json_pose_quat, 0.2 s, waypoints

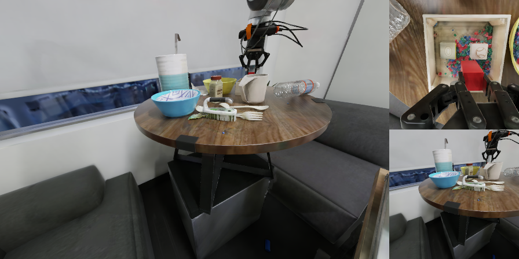R 607 -147 88, -1 2 -100, 88 48 0, 29. Camera 184 489 168, 74 -47 -47, -57 -82 -7
{"arm": {"position": [0.607, -0.147, 0.088], "rotation": [0.010, -0.511, -0.859, -0.006], "gripper": 0.029}}

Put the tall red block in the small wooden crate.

{"arm": {"position": [0.607, -0.155, 0.073], "rotation": [0.000, -0.509, -0.861, -0.001], "gripper": 0.000}}
